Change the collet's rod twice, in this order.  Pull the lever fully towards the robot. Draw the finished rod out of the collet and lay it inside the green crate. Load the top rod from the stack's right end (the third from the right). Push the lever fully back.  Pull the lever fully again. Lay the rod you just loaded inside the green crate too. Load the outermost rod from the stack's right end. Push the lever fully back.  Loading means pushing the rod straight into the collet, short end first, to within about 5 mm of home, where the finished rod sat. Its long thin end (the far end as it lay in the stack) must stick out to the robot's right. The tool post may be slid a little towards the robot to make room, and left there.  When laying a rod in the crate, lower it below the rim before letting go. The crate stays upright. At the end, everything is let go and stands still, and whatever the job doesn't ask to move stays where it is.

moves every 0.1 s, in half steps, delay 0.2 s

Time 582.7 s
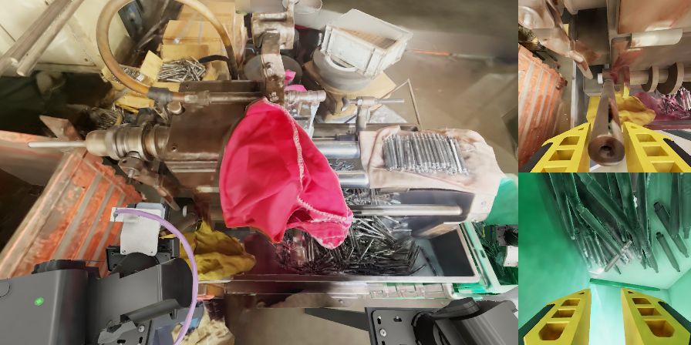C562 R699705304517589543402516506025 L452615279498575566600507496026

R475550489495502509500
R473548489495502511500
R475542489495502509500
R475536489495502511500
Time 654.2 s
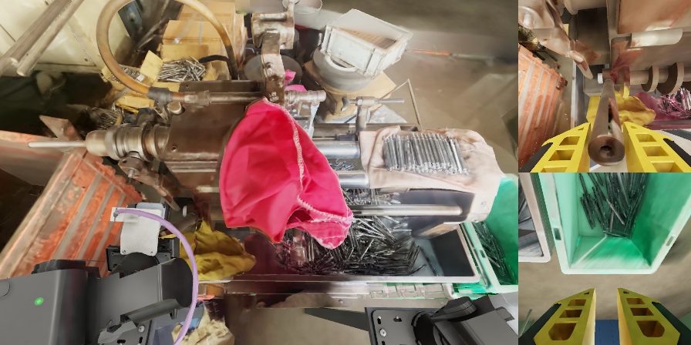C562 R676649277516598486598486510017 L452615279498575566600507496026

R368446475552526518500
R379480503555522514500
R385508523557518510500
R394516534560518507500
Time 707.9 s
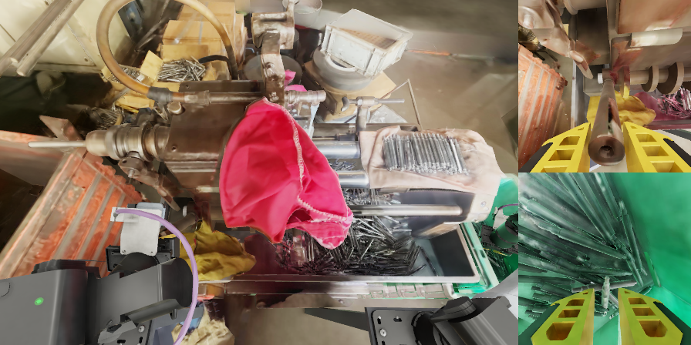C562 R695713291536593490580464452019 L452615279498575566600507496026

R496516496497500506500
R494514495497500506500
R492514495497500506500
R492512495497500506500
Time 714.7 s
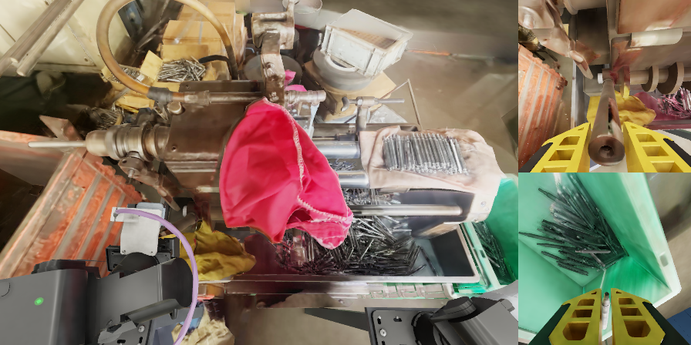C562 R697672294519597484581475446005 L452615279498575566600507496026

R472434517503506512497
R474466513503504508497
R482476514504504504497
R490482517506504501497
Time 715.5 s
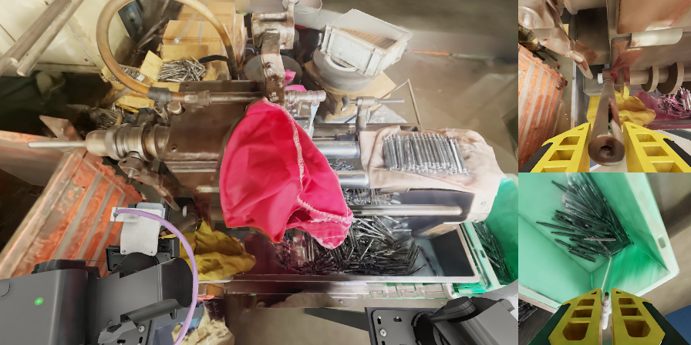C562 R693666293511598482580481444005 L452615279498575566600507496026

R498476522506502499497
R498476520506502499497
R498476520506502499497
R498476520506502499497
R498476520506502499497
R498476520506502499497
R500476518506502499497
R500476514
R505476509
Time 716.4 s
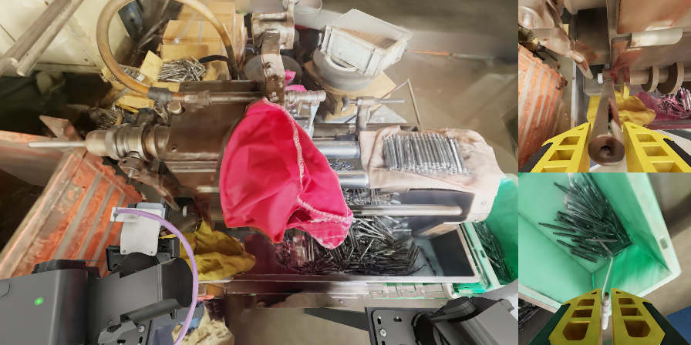C562 R693667295510598483580482443005 L452615279498575566600507496026

R508476505
R508476505
R508476505
R509476505
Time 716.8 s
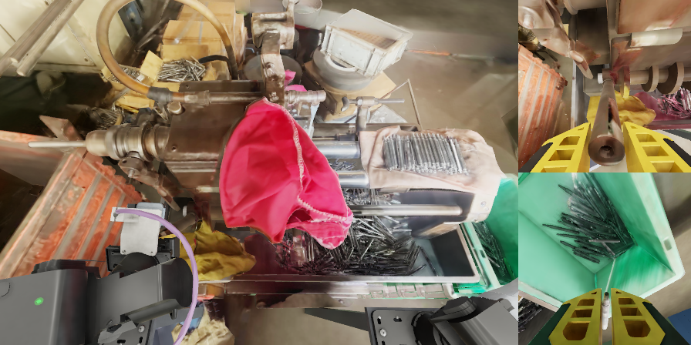C562 R692667295510598483580482443005 L452615279498575566600507496026

R509476505
R509476505
R509476505
R509476505
R494432503504502496497
R477386504506504499497
R463346504506506499497
R467322510508508497497
R457326509508508499497
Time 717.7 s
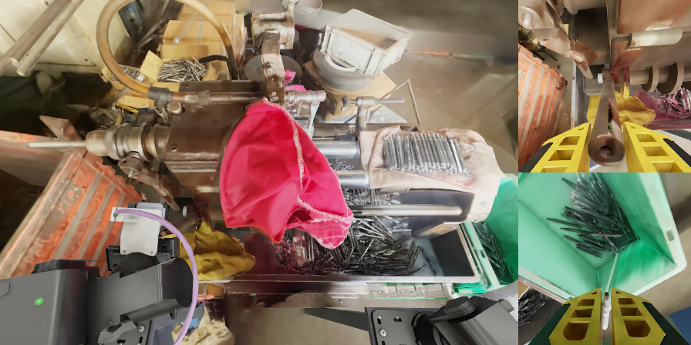C562 R689657295508598484580484442005 L452615279498575566600507496026

R442344500506508505497
R418366497503510510497
R403376499501510512497
R384390511501512512497
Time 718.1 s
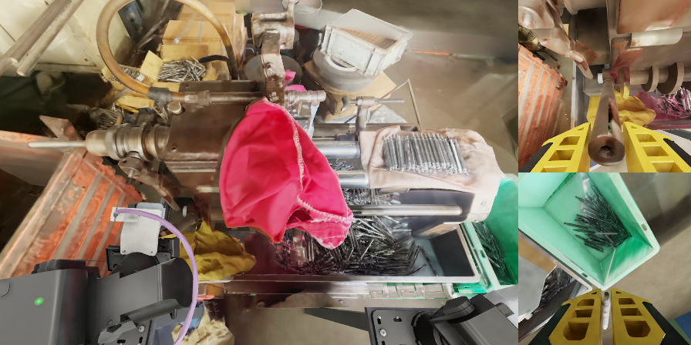C562 R684631298511599489577484438005 L452615279498575566600507496026

R373400522501512510497
R379428525501512508497
R391450524501512506497
R405466520502514504497
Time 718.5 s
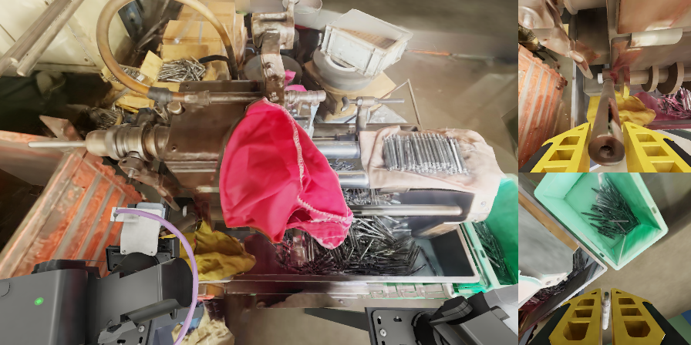C562 R669617301508599489576487436005 L452615279498575566600507496026

R435478509500514504497
R436476513502514502497
R432474515502512500497
R415472519502512500497
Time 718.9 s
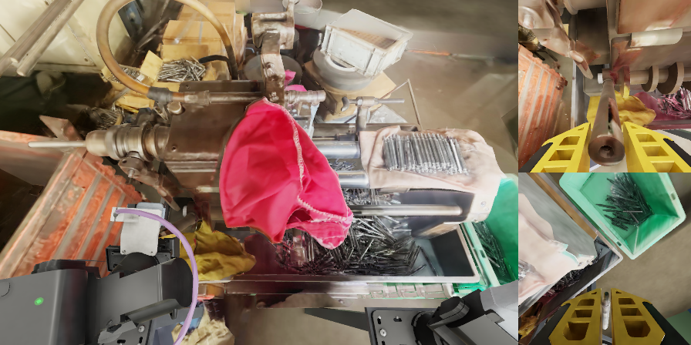C562 R654612306505599489573489433005 L452615279498575566600507496026

R434470519504508498497
R436470519504510498497
R434474517502512500497
R422476517502512500497
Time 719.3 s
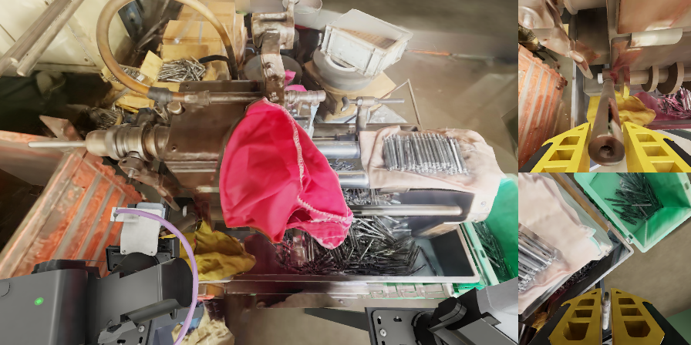C562 R642609311505599489572489431004 L452615279498575566600507496026

R434478513502510502497
R430476512502510502497
R430476512500512502497
R418478513500514502497
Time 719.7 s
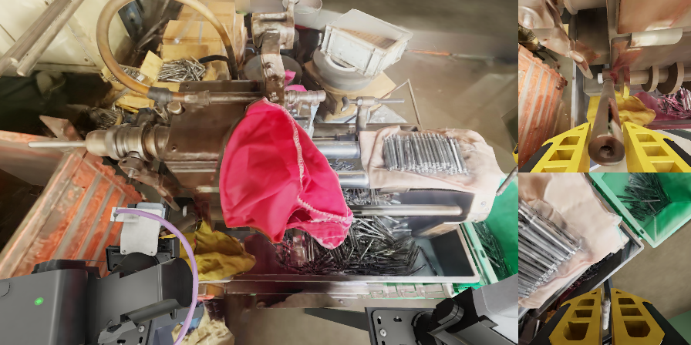C562 R633608315505599490570490429004 L452615279498575566600507496026

R431480508500510502497
R429482508500512502497
R430484510500514502497
R420486513498514502497
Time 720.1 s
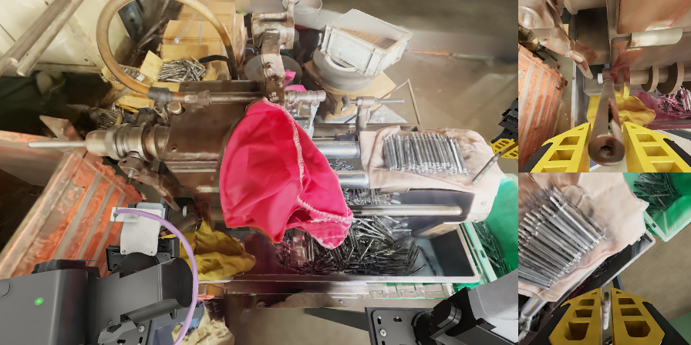C562 R621606320504599491568490427004 L452615279498575566600507496026

R433488509498510502497
R431488508501512506497
R430488510505516511497
R422490515507518513497
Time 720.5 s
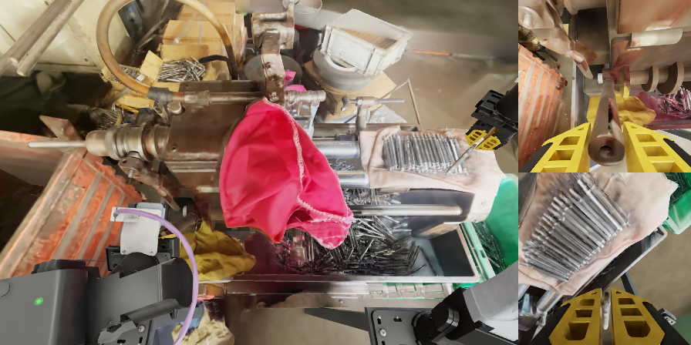C562 R610605324504600491566491425004 L452615279498575566600507496026

R434490511507514511497
R432494517507516511497
R431496523509518511497
R422498532513518513497
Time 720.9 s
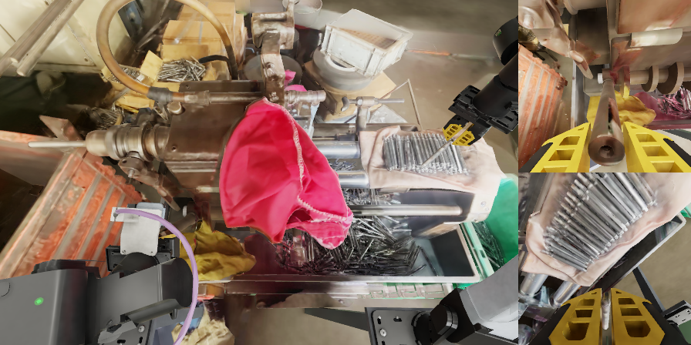C562 R598605327498600492561495421004 L452615279498575566600507496026

R437500527511514511497
R436502529513516511497
R436502535515516512497
R423506540515518514497
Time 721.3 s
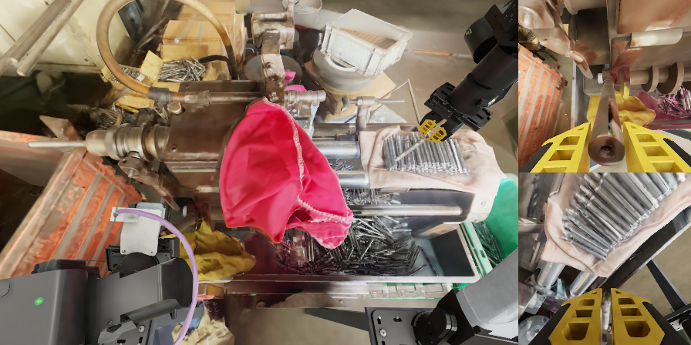C562 R587606331492600495557500418004 L452615279498575566600507496026

R436500535515514512497
R435502537513514511497
R435506539513516513497
R423510544515518514497
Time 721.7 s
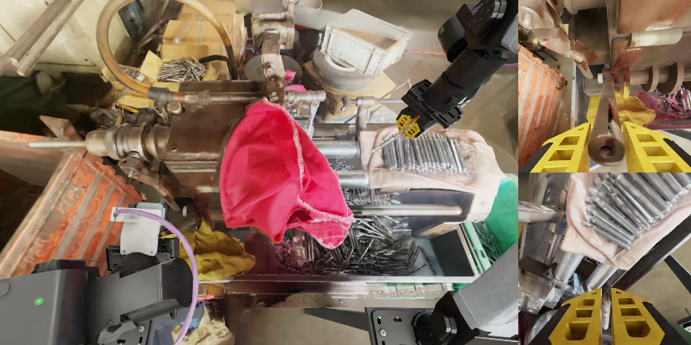C562 R576607335488599500552507415004 L452615279498575566600507496026

R435510537511514513497
R435514537511514513497
R435518543511516513497
R424522548510516515497
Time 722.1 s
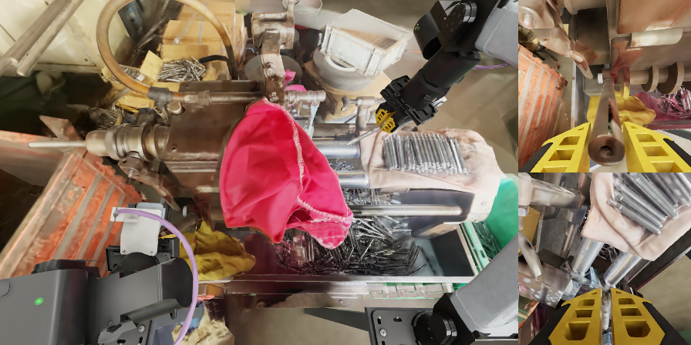C562 R566607339483598505547513413004 L452615279498575566600507496026

R435524539509514513497
R447536528501510512497
R457546521497508510497
R472544515495504508497
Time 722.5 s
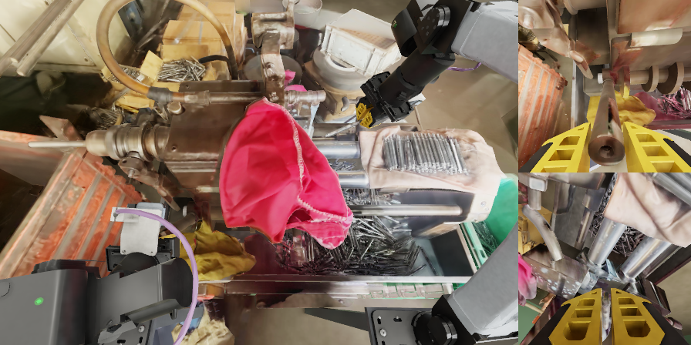C562 R555608344478597511541520411004 L452615279498575566600507496026

R471544511495502508497
R471540509495500508497
R469540509495500508497
R475538507495500506497
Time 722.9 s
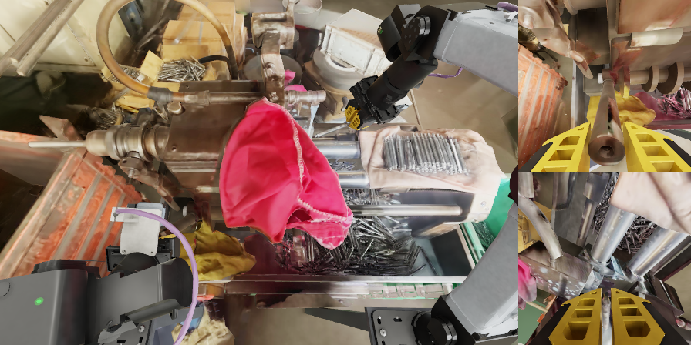C562 R551611345476597510539519410004 L452615279498575566600507496026

R479536506495500506497
R483534506495500506497
R481534504495500506497
R479536504495500506497
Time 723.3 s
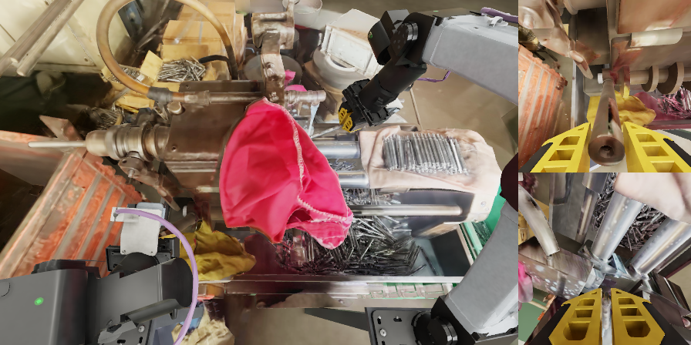C562 R548613345475596509539518410004 L452615279498575566600507496026

R477536504495500506497
R479536504495500506497
R485532504496500504497
R492530503
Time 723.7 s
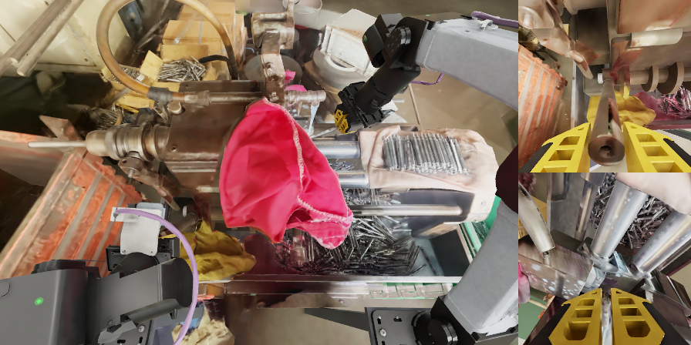C562 R546615345473596507539518410004 L452615279498575566600507496026

R493526505
R495524506
R495526506
R495524506
R495524506
R493524505
R493524505
R495524506
R495524506
R495524506
R495524506
R495524506
R496522504
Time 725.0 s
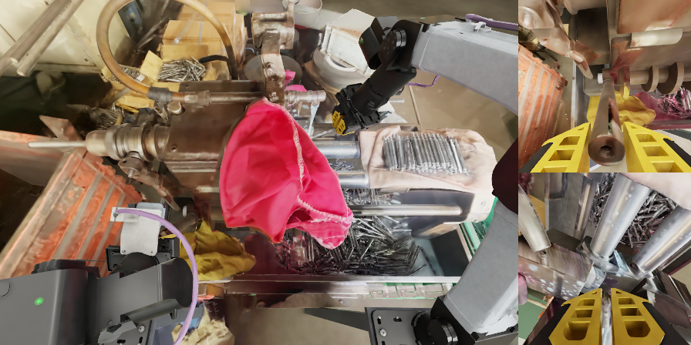C562 R545616345473596507539517409004 L452615279498575566600507496026

R496512502
R498504500
hold
hold
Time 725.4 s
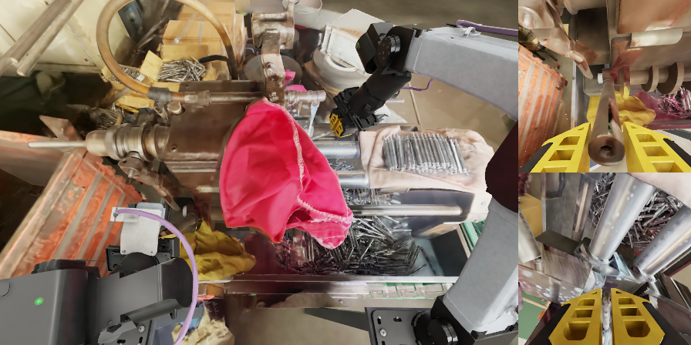C562 R545618345473596506539516409004 L452615279498575566600507496026

hold
hold
hold
hold
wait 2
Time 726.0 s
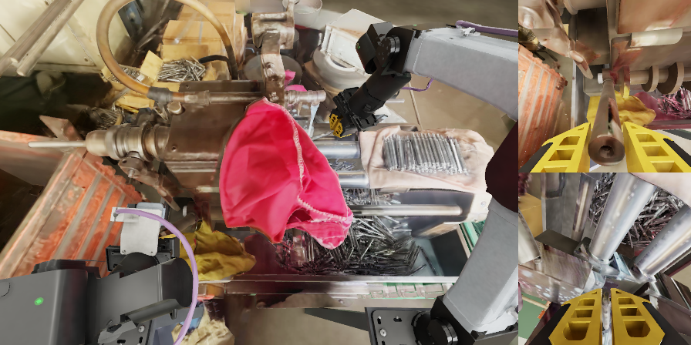C562 R545619345472596506539516409004 L452615279498575566600507496026

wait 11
R526480503504504498497
R550460504509508495497
R572440506513510491497
R590420508517512488497
R598406507520512484497
R597402501520510482497
R570424500516506484497
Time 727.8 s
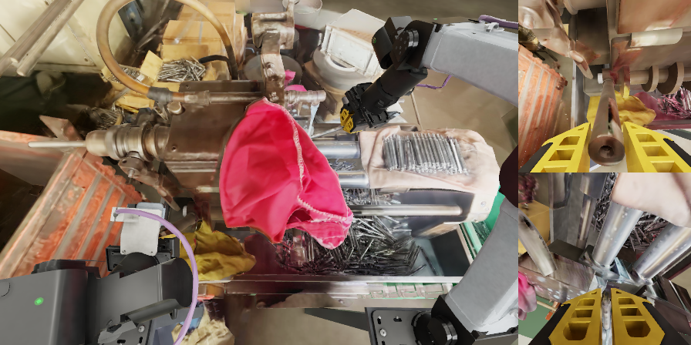C562 R554613347473596511533520408004 L452615279498575566600507496026

R546442499512502485497
R528454501510500487497
R522460502509500489497
R520460502509500489497
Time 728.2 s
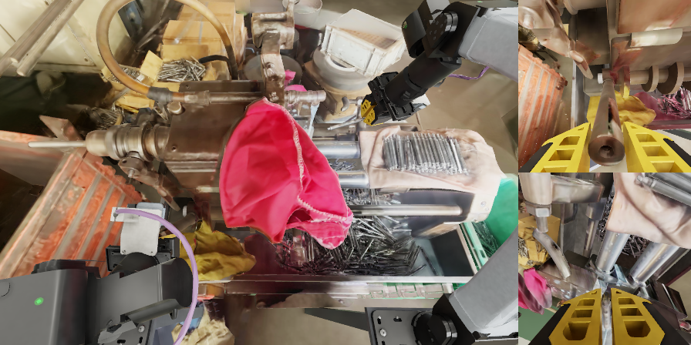C562 R560609346476596515530522407004 L452615279498575566600507496026

R520458504509500491497
R520458504509500491497
R520458504509500491497
R520460504509500491497
R520460504509500491497
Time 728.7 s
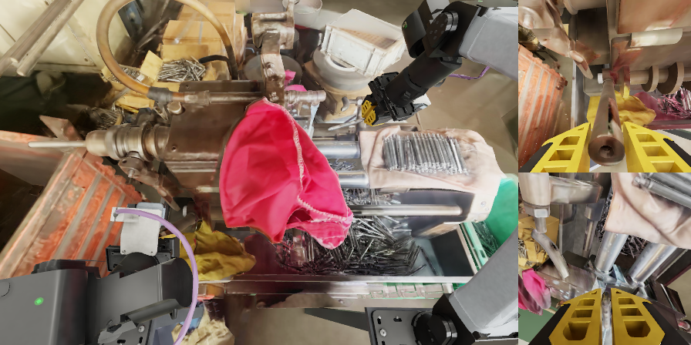C562 R561609346477596515530521407004 L452615279498575566600507496026

R516464504509498491497
R514468502509498493497
R514470502509500493497
R514470502509500493497
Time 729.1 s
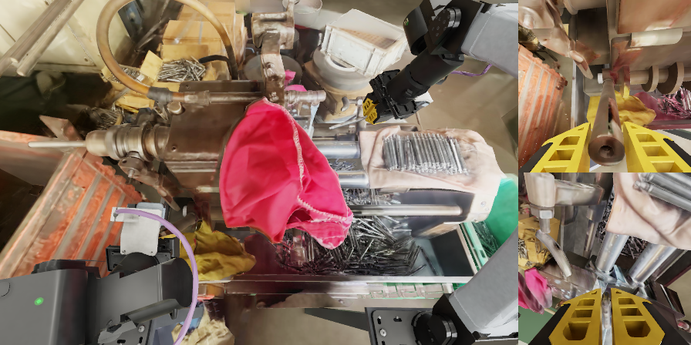C562 R561608346478596515531522407004 L452615279498575566600507496026

R514470502507500493497
R514472502507500495497
R514474502507500495497
R512474503507500495497
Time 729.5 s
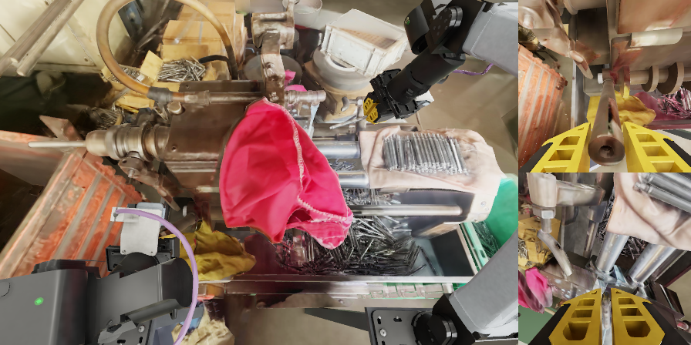C562 R561607346478596515531522408004 L452615279498575566600507496026

R510474503507500495497
R510474503507500495497
R512472503507500495497
R512474503507500495497
R512472503507500495497
R512474503507500495497
R512474503507500495497
R504486500504500496497
R498494500502500496497
R496502498500500498497
R496506498498502498497
R492512497496502500497
R492516495
R492522495494502499497
R492526495492502499497
R493528493492502499497
R494526495492504499497
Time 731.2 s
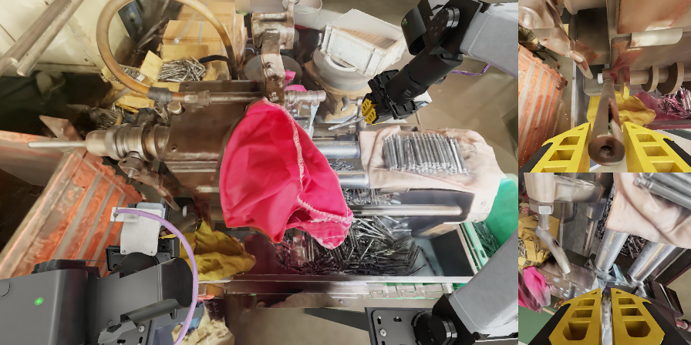C562 R560607346478596515532521408004 L452615279498575566600507496026

R496526496492504499497
R498526496492504499497
R498526496492502499497
R498526496492502499497
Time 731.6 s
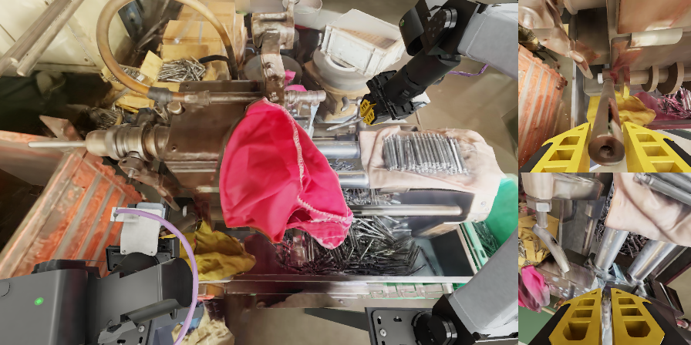C562 R559607346478596514532521408004 L452615279498575566600507496026

R498524496492502499497
R498524496494502499497
R498524498494502499497
R498524498494502499497
R498522498494502499497
R498522496494502499497
R498522496494502499497
R498522496494502499497
R498522496494502499497
R498522496494502499497
R498520498494502499497
R500516500
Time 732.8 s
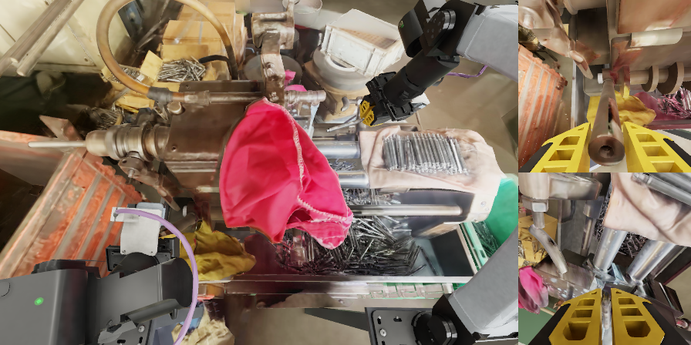C562 R559608345478597513532520407004 L452615279498575566600507496026

R500508502
hold
hold
hold
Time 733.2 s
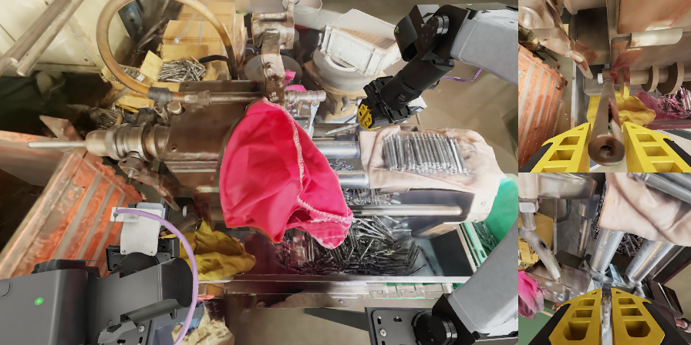C562 R559611345478597511531518407004 L452615279498575566600507496026

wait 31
R498502502
R490506501500498502497
R488508501
R490508501
R494506499
R498504500
R498504498
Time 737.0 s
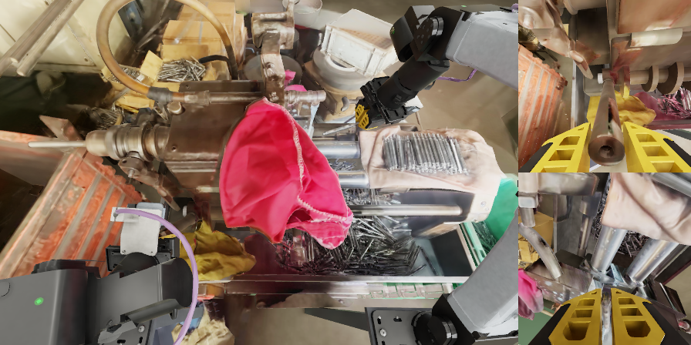C562 R558611345478597511532518407005 L452615279498575566600507496026

hold
hold
R498504498
R498504498
R498504498
R498504498
R498504498
R498502498
R498502498
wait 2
R484510500498498504497
R468520502497496508497
R468518500497496508497
R464516502497496510497
R466514500499496510497
R468516500499496510497
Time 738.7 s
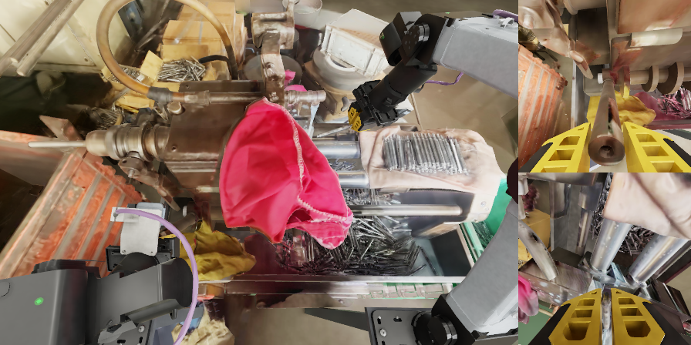C562 R554614346476597509533517407005 L452615279498575566600507496026

R474512499499498510497
R478512498497498508497
R481514494495498508497
R479516494495498508497
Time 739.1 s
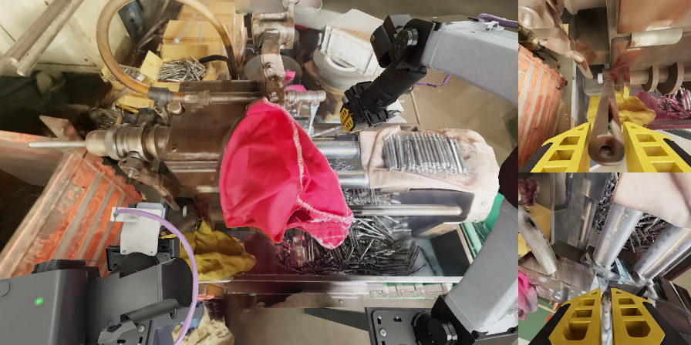C562 R550616347474596510534519408005 L452615279498575566600507496026

R477514493495498508497
R477512493495498508497
R479514494495498508497
R485510494497498508497
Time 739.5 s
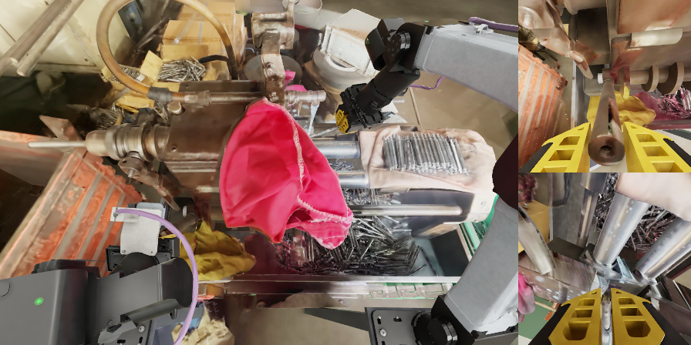C562 R547617347472596509535518408005 L452615279498575566600507496026

R491506495497498506497
R493504493497498506497
R495504491
R495504491
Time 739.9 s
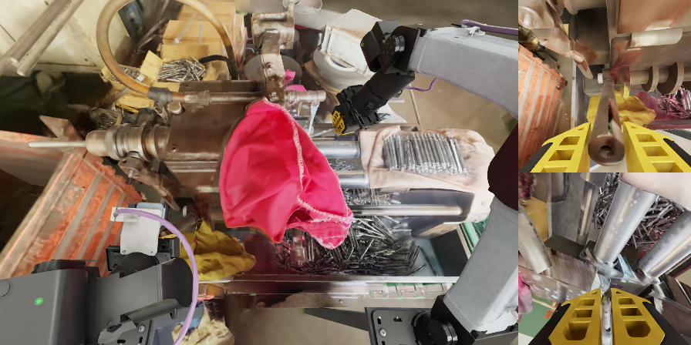C562 R546618347471595508535518408005 L452615279498575566600507496026

R495504491
R495504491
R497504494
R499506494
R501506494
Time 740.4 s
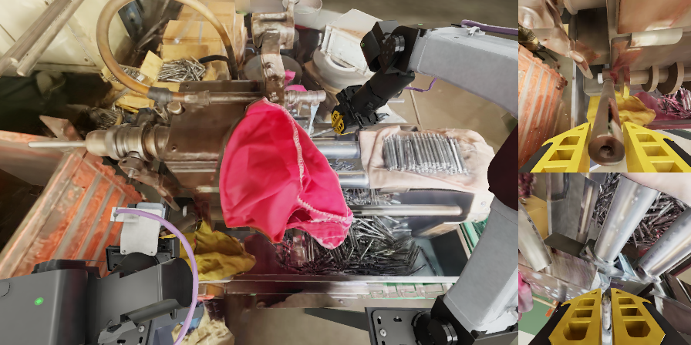C562 R545618347470595508535519408004 L452615279498575566600507496026

R501506494
R501506494
R503506494
R497502494498498496497
R491498495501496492497
